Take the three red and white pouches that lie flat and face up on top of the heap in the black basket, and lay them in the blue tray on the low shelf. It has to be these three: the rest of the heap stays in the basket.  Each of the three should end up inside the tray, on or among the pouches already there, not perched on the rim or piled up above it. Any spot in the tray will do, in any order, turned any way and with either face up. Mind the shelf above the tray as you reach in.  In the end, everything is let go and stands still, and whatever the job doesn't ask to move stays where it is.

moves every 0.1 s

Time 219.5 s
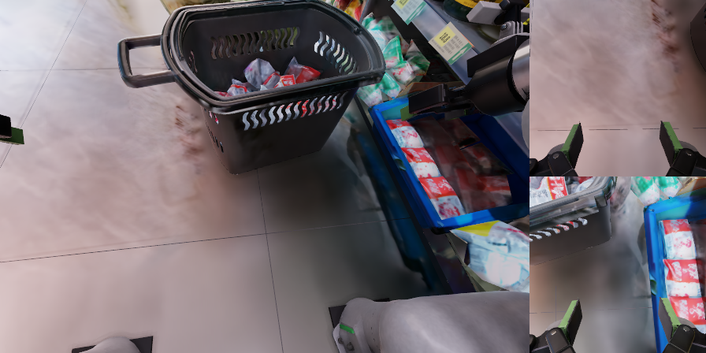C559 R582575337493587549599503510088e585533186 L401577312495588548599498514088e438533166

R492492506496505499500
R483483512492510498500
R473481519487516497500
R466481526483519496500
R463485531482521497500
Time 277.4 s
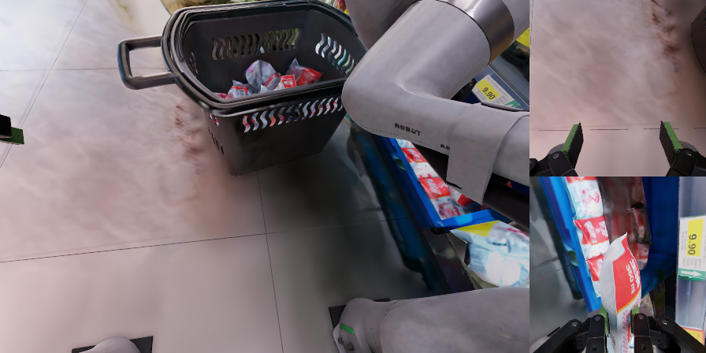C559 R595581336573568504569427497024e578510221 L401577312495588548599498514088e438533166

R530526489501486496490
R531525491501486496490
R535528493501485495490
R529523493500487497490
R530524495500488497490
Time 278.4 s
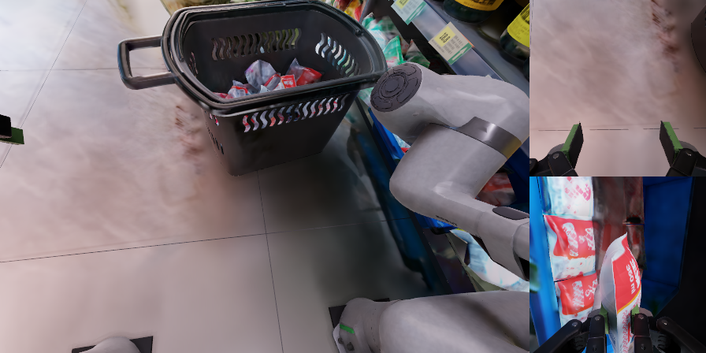C559 R617599336578559520558419511024e580513214 L401577312495588548599498514088e438533166

R531523519501489497490
R524522516500492498490
R521523523499493499490
R517522532499493500490
R518521542499492500490
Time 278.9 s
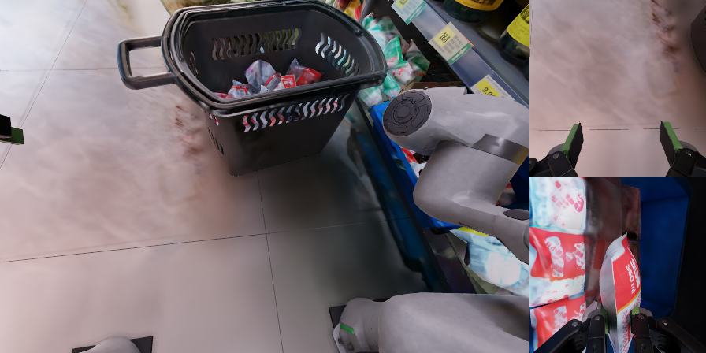C559 R627605343579554530552416516024e579510221 L401577312495588548599498514088e438533166

R515517537498494500490
R515516540498495501490
R513515544498495501490
R513514549498494501490
R511513541499495501490
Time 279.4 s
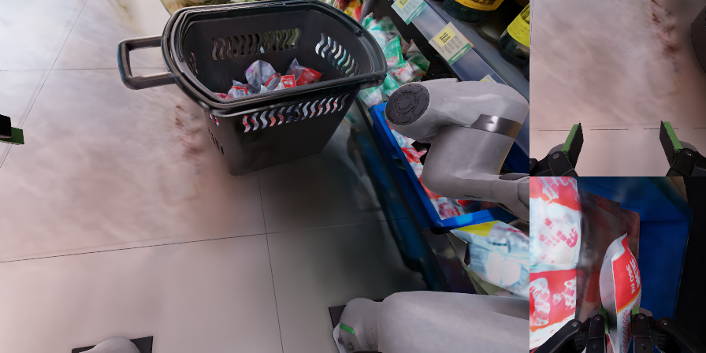C559 R632608356578554533550416520024e580507237 L401577312495588548599498514088e438533166

R513515541498496502490
R515517542498496502490
R517518545498495502490
R515516536499496502490
R513517525499497502490
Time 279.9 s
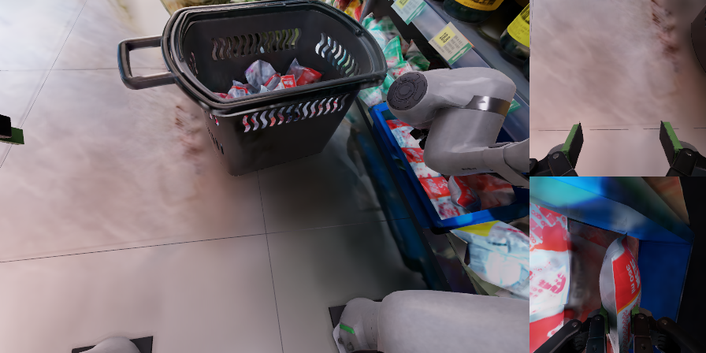C559 R637612371576554535549416523024e581507254 L401577312495588548599498514088e438533166

R510518515
R506513508500498502524
R503509504500498502524
R501505502501498502524
R501504500501498502514
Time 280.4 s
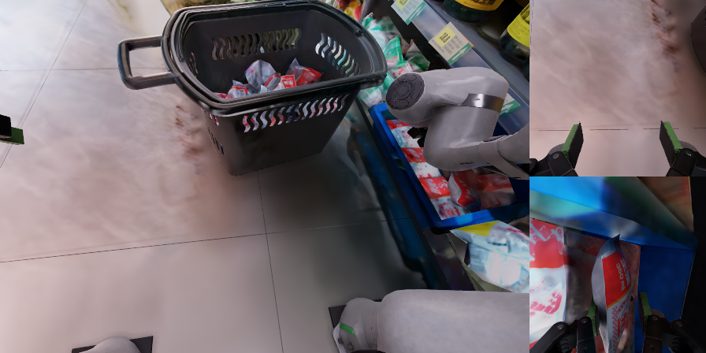C559 R639615374577554535548416524047e582507259 L401577312495588548599498514088e438533166

R500506498
R500507497500499503500
R500507497
R500506496
R500505496
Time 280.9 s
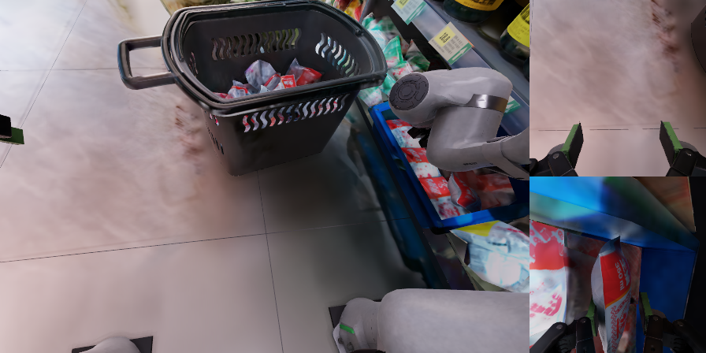C559 R639615374575555537550416524047e582507259 L401577312495588548599498514088e438533166

R500504496
R499503497
R499501498
R493500490
R488498482
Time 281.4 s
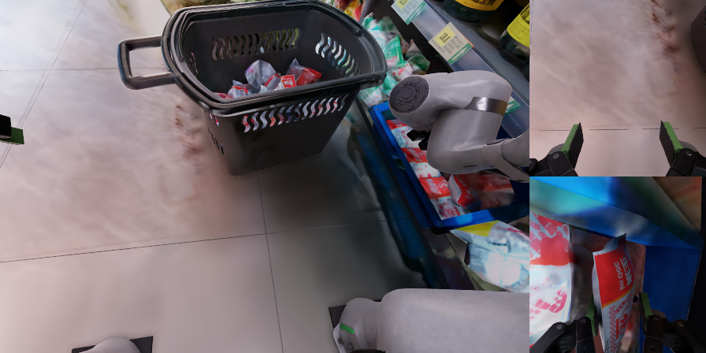C559 R639617373575556536550417524047e583507259 L401577312495588548599498514088e438533166

R483495475
R480489473
R480483473
R484481478
R485475477
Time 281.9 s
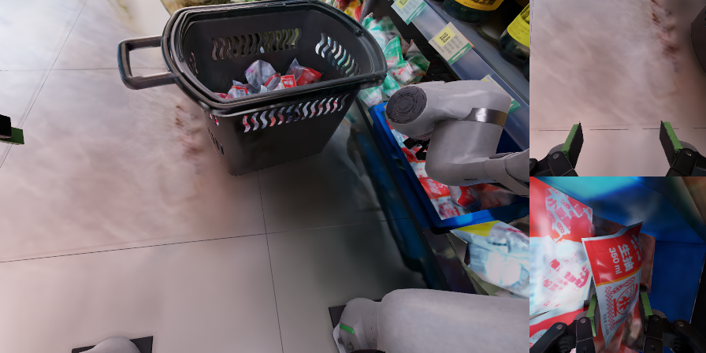C559 R635618366574557537551418525047e581507253 L401577312495588548599498514088e438533166

R484470475
R487473478
R489478482
R492485486
R494491489497501499500
